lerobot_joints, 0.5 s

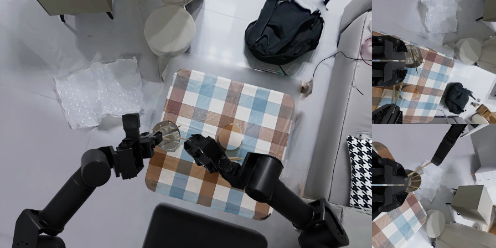R joints -50 -10 60 -102 -66 63 -22, 415 205 355, 33 65 -68, 87 -49 -5, 3. L joints 17 67 16 -122 128 41 57, 398 338 361, 46 -10 -88, 27 -93 24, 3. Camera 289 194 1520, 15 4 -99, 28 -96 1
{"right_j1.pos": -50.0, "right_j2.pos": -10.4, "right_j3.pos": 60.1, "right_j4.pos": -101.5, "right_j5.pos": -65.6, "right_j6.pos": 62.7, "right_j7.pos": -22.2, "right_grip.pos": 4, "left_j1.pos": 17.3, "left_j2.pos": 66.7, "left_j3.pos": 15.6, "left_j4.pos": -122.2, "left_j5.pos": 128.3, "left_j6.pos": 40.7, "left_j7.pos": 57.2, "left_grip.pos": 4}

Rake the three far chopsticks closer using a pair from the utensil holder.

{"right_j1.pos": -54.1, "right_j2.pos": -7.7, "right_j3.pos": 63.2, "right_j4.pos": -96.6, "right_j5.pos": -66.1, "right_j6.pos": 60.7, "right_j7.pos": -20.2, "right_grip.pos": 0, "left_j1.pos": 17.3, "left_j2.pos": 68.0, "left_j3.pos": 16.6, "left_j4.pos": -118.5, "left_j5.pos": 130.0, "left_j6.pos": 42.3, "left_j7.pos": 56.0, "left_grip.pos": 0}
